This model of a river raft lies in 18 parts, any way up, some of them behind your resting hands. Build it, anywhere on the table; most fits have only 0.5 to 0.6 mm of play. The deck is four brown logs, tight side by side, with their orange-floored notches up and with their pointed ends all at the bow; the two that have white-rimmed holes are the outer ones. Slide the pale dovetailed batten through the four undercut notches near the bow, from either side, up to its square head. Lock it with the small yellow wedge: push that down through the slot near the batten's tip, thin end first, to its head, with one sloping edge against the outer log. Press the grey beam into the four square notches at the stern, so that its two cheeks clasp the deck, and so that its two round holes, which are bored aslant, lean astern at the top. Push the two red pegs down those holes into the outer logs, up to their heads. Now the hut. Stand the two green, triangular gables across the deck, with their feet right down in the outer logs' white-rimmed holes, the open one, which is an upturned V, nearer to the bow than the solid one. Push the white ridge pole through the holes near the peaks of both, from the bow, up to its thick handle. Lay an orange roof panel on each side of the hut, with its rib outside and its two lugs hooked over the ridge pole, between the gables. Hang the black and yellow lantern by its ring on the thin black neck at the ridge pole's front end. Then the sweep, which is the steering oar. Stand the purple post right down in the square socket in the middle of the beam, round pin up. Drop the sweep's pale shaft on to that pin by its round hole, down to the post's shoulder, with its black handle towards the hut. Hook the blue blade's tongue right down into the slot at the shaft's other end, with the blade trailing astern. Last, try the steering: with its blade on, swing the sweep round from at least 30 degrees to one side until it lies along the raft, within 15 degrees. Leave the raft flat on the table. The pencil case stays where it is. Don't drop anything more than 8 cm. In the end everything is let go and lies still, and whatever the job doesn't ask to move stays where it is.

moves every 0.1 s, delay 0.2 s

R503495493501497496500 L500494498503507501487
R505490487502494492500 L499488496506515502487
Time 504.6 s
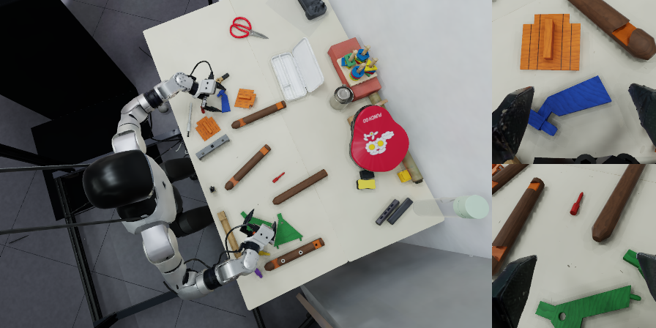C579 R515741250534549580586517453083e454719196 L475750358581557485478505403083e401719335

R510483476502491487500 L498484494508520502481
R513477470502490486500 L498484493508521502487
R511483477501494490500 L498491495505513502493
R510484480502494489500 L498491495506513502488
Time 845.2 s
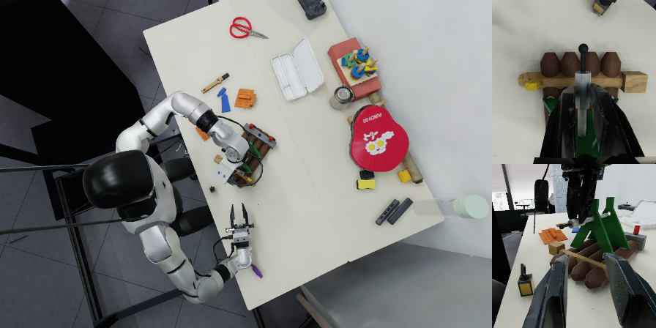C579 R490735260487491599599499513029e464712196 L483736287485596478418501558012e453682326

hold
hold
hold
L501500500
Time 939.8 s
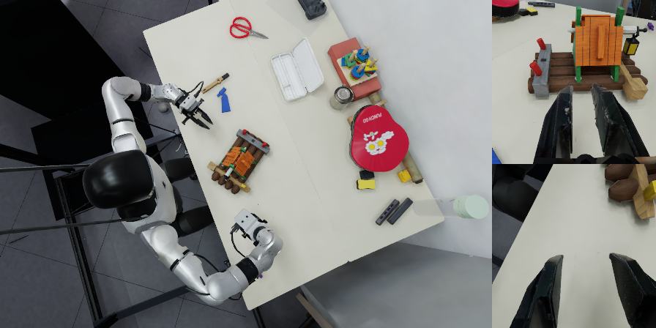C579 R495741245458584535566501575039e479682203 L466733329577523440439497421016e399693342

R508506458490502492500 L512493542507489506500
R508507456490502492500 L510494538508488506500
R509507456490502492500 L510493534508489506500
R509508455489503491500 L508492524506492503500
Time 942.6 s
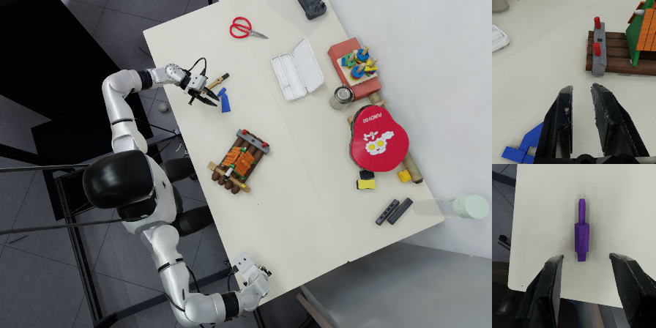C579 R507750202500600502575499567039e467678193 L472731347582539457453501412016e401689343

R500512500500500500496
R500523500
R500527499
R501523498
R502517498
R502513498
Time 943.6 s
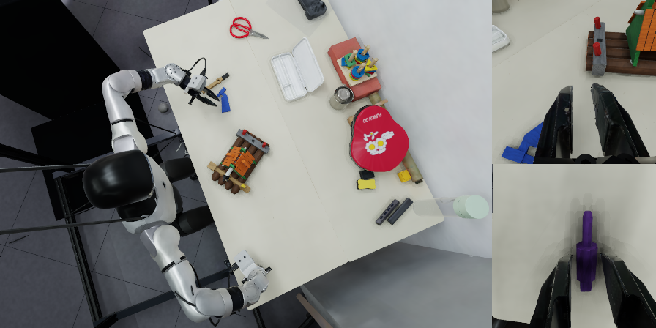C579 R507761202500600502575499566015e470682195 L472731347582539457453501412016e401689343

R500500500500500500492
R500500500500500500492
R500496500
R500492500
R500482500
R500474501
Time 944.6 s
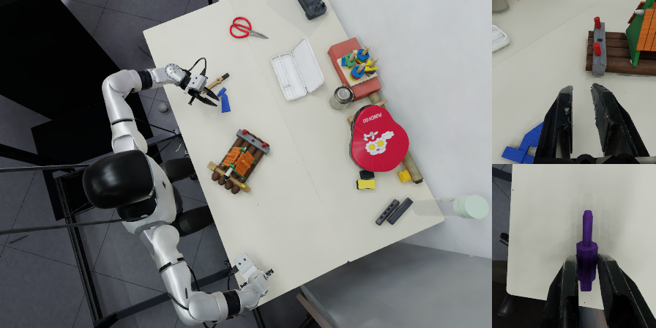C579 R507754200500600499575500566015e468679193 L472731347582539457453501412016e401689343

R501498505
R502498504
R501499503
R501499501
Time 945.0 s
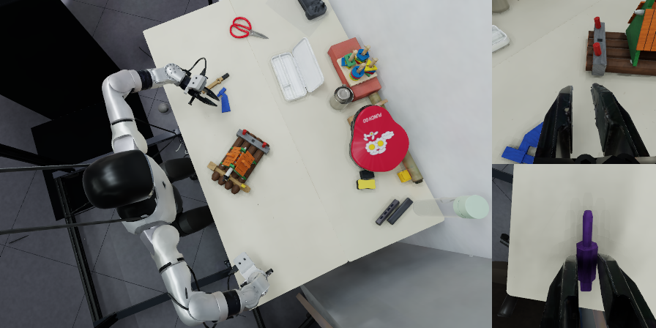C579 R507754201500600500575500566015e468679193 L472731347582539457453501412016e401689343

hold
hold
hold
hold
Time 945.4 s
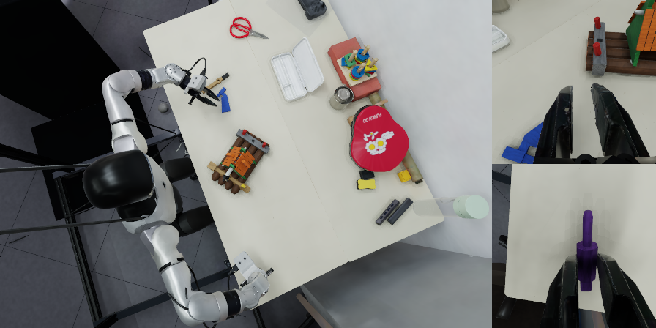C579 R507753202500600501575499566015e468679193 L472731347582539457453501412016e401689343

R500492507504501502490 L505494492502506502512
R499485514509502505490 L511488485505512505512
R499482523513503507490 L515482476507516506507
R499483528514503508490 L516482472507516507500
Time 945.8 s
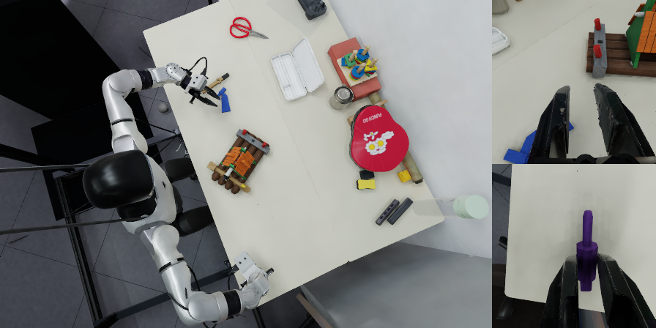C579 R507751204498600505576498565015e468679194 L474729346579540454449503414027e402688343

R499486529513503507490 L514484474506513507500
R500486531513503507490 L516483473505512507500
R499485534513503507490 L517483472504512507500
R500484539513503507490 L518481470504512506500
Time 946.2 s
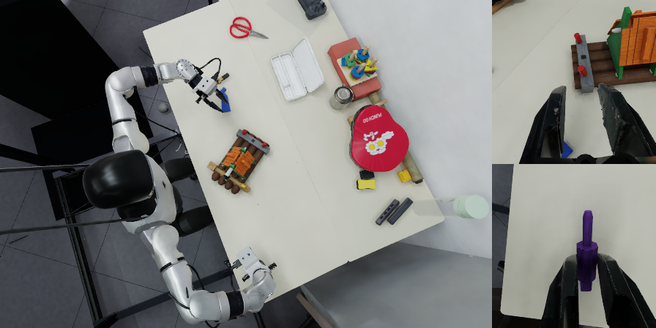C579 R506746213490598520579496562015e469679195 L480721337568549445435505424028e406687344

R500489526508502505490 L510490481503508505500
R499491528508502505490 L510490481503507505500
R499489532510502506490 L514486477504509504500
R499486541512503506490 L520480470505511504500
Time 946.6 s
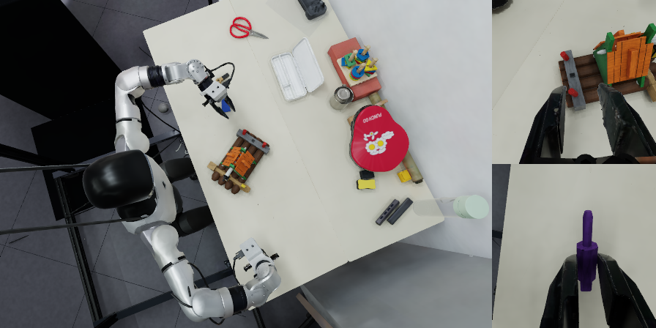C579 R506742223484594531581494559015e471679196 L485715329558555440426504432028e413688345

R499490529509502504490 L511491481504507505500
R499490529508502505490 L511493482504507506500
R499489533509502505490 L514490479504509506500
R499486542511502506490 L520484470505512505500
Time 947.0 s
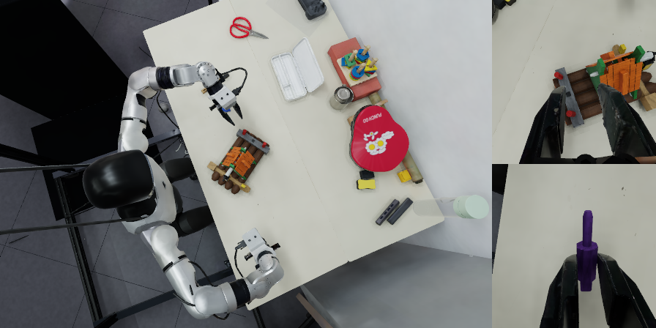C579 R506738233480589541583493556015e473679198 L491709321550559437419505441028e422688344

R499490528508502504490 L513493482504507505500
R499490530508501505490 L511496483505508505500
R500488534509502505490 L513495480506510505500
R499485542511502506490 L517491473507513505500
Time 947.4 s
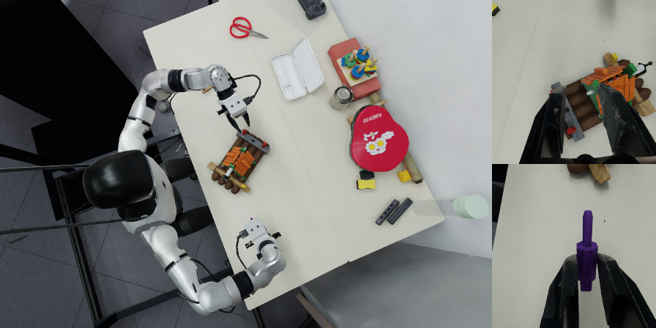C579 R506735244476583550585493553015e476680200 L496704314540564434413503450028e433685341

R499485543511503506490 L514500478506510505500
R499485544512503506490 L511508481505508504500
R500485544512503506490 L508511482504506502500
R500484544512503506490 L505506487503505500500
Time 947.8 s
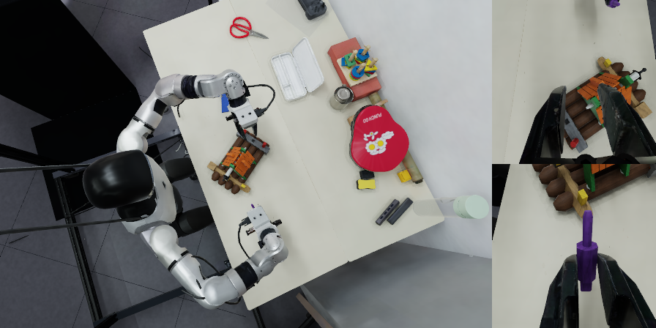C579 R505731258471574560587493550015e479681204 L501703305527569433407500462028e442683336

R501483544512503506490e511511514 L503501493503503499500
R501483542512503506490e510512514 L502499496502502499500
R501482543514503506490 L501499495502502499500
R502481544515504506490 L500498495502502499500e500491498
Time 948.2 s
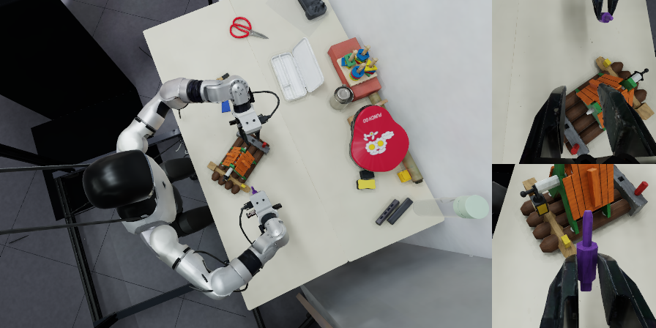C579 R505727272467563570589495546015e483684209 L502705303525570433407500464028e445683335

R501483541514504506490 L500498495502503499500e500490498
R501485536513504506490 L499499495
R501486530512503506490 L500501496
R500488526511502505490
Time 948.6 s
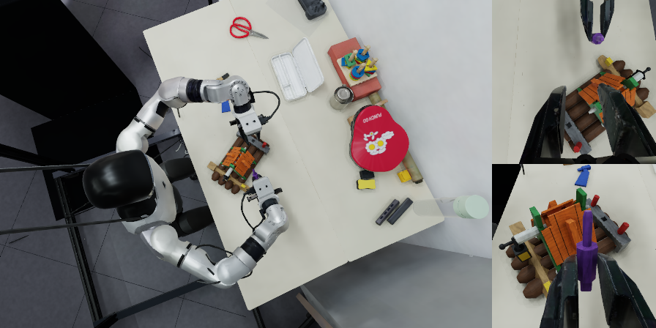C579 R505722286466549580591495541015e486688214 L502705302524572434406501466028e445681334

R500488522510502504490
R500490515507501502490
R500491512507501502490
R499491512507501503490
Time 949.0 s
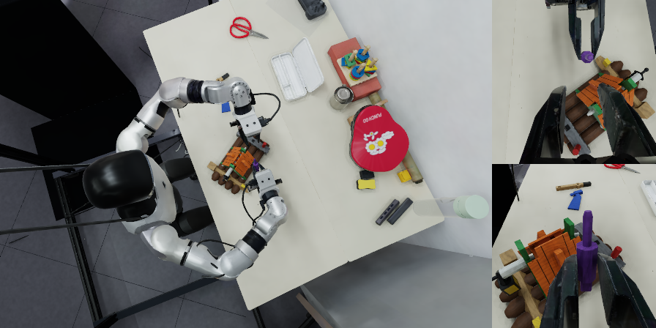C579 R505720293466539585592497538015e487691218 L502705302524571434406501467028e445681334

R498491513508501503490
R499491512508501503490
R499491511507500502490 Le498494500
R499490512507500502490 Le497493500
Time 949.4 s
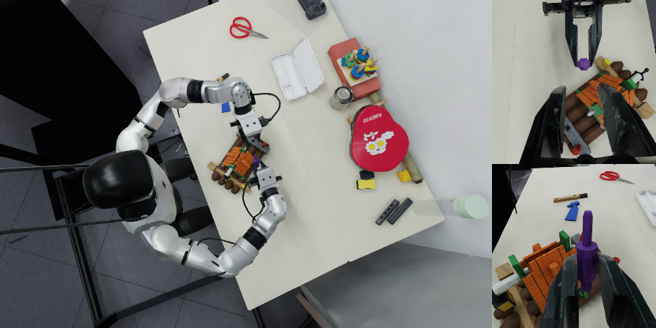C579 R505719296467533588593498536015e487692219 L502705302524571434406501467028e445681334

R498491510506500502490
R498493507505500501490 L499503500
R499494504503500500490
R498494504
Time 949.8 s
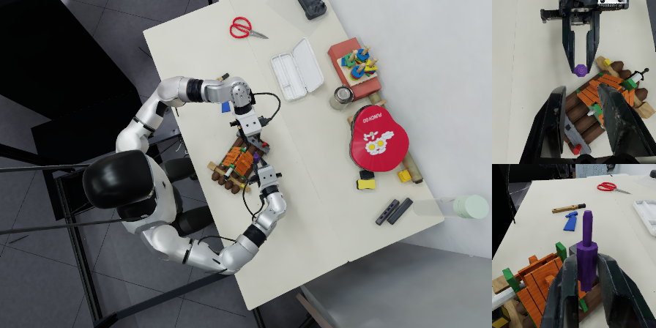C579 R505718298467527590594499535015e488694220 L502704302524571434406501467028e444679334

R498494503
R498494503
R498495503
R498497502
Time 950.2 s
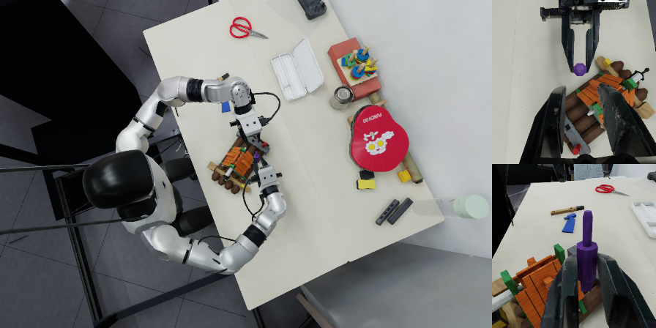C579 R506717298467526591594499534015e488694220 L502705302524571434406501466028e444679334

R499498502
R499498501
hold
hold
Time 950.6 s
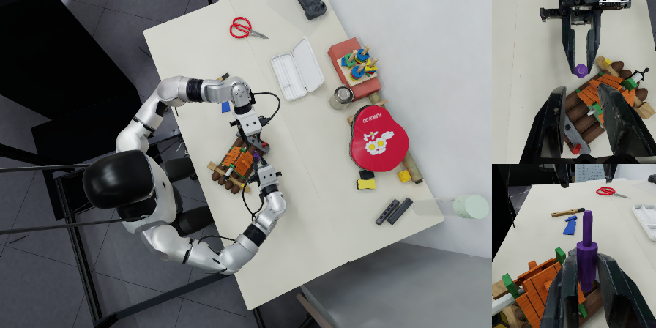C579 R505717299466525591594498535015e488694220 L502705302524571434406501466028e444679334

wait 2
L502505495500499500492
L504510491500499500492
L504513488499499500495
L502509491
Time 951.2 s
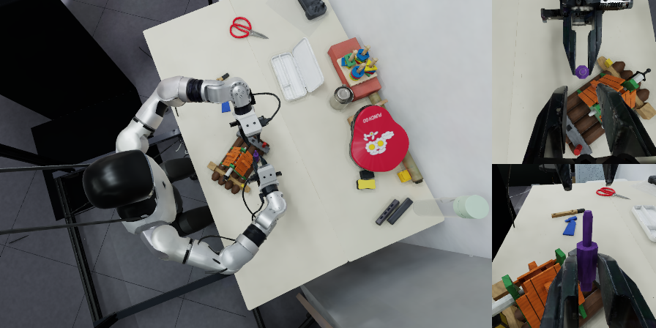C579 R505716299467525591594498535015e488694220 L503706301525571435406502466021e444680334

L501507492
L502505492
L502506492
L502506492
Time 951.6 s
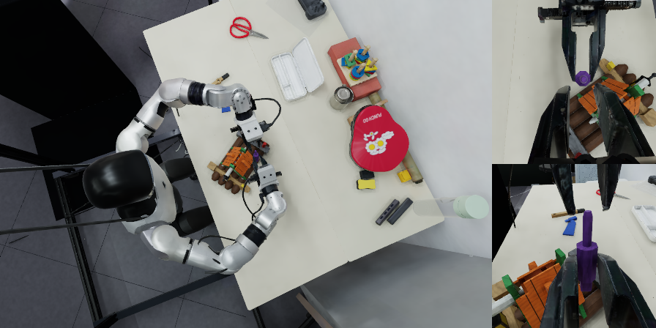C579 R505716299467525591594498535015e488694220 L504709299526571435406502465021e445681334

L502506493
L502506492
L502505494
L501503496499500500479
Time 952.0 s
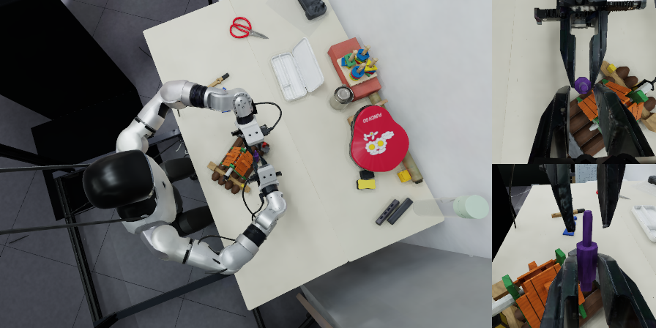C579 R505716299467525591594498535015e488694220 L505711297526571435406502465021e446682333

L500501498499500500479
L500500498499501500491
L500500498500501500494
L500500499500501500494
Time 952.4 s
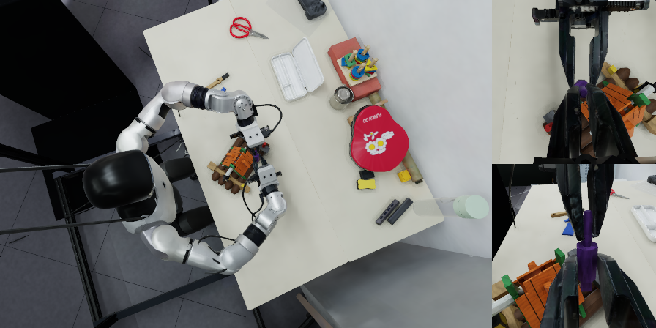C579 R505716299467526591594498535015e488694220 L505712296526571435406502465006e446682333

L500500498500501500494
hold
hold
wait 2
R499500501500499500514
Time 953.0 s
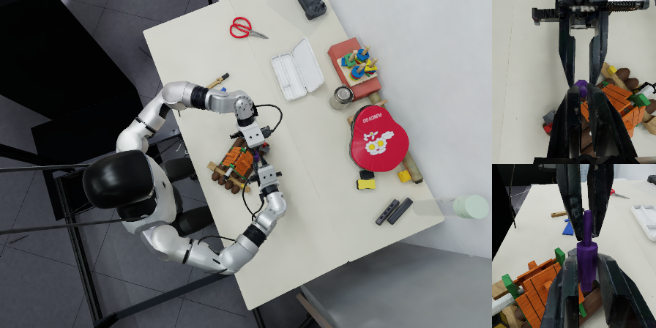C579 R505717299467526591594498535015e488694220 L505712296525571434406501465006e446682333

R500500501500500500512
R500500500500500500509
R502501498 L500500503
R501501499 L500500503
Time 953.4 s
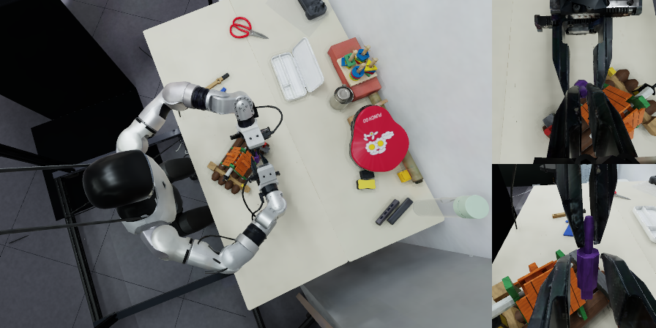C579 R505716299466525591594498535025e488694221 L505711295525571434406502467006e447683333

L500500503
R502495495 L500501502
R504489490
R506479483500500500506
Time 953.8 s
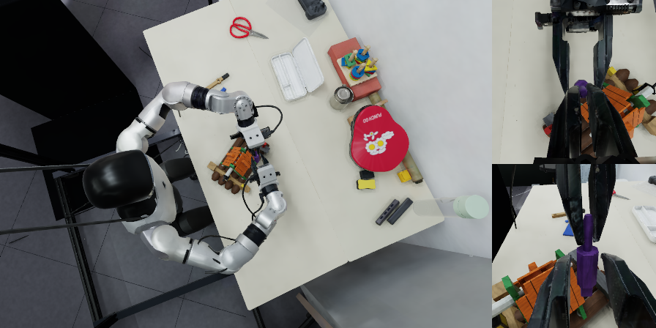C579 R506716299467526591594498535025e488693220 L505711295525571434406502466006e446683333

R506472479500499500506
R504479485
R501491494
R498499500
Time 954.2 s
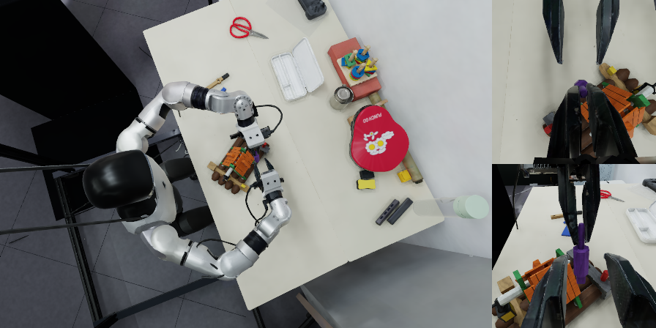C579 R508708292468526591594497534030e487690217 L505711295525571434406502466006e446682333

hold
hold
hold
R502505489499506501500 L500496504501495502494
R505509479498512501500 L500492508503490503494
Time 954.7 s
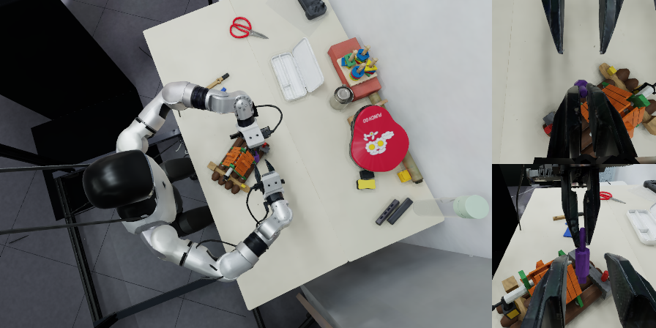C579 R508708292467526591594498535030e486689215 L505711295525571434406502466006e446682333

R506514469498515501500 L500495512504487504494
R504515468498513500500 L499502513504487504494
R504515467499511500500 L499508514504487505494
R505514466499510499500 L499511516504487504494
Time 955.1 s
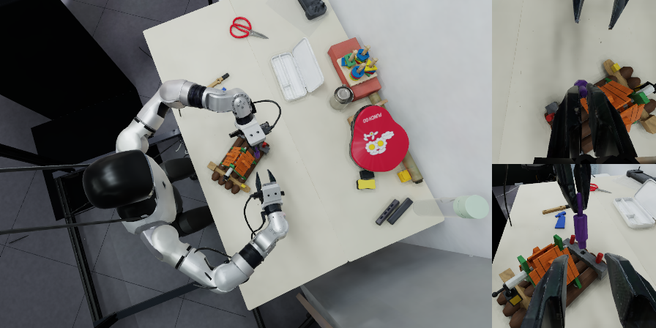C579 R511712282482529594598500519030e482688207 L505710299531575441411500454006e445680334

R505515465499510500500 L499514517504487504494
R506516463499510499500 L499516518504487504494
R504512475499507500500 L499513512502491503494
R504512475499507500500 L499515512502492503494
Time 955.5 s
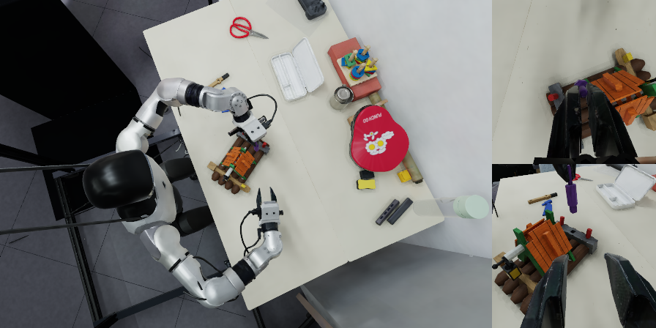C579 R513718269494531595600499507030e477687200 L505715306536579451420500440006e444681335

R506515470498508500500 L500518515503490503494
R507519461498510500500 L500522518504488504494
R506513472499508500500 L499516513503491503494
R505513471498508500500 L499516511503491503494
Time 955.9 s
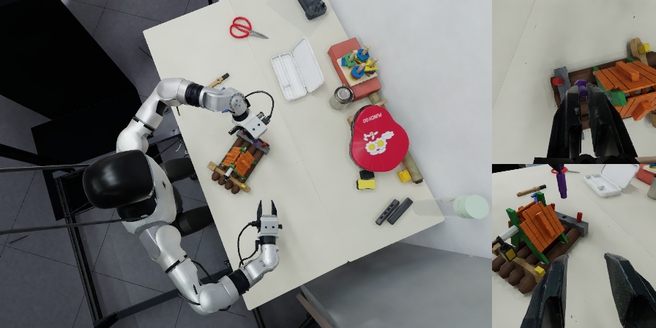C579 R515722260502532595600499498030e473687196 L505721311539582459427499431006e443682336

R506514469498509500500 L500518510503491503494
R506516465497510500500 L500519510502490503494
R506514469498509500500 L501515507502492502494
R503509479498506500500 L501508504501495501494
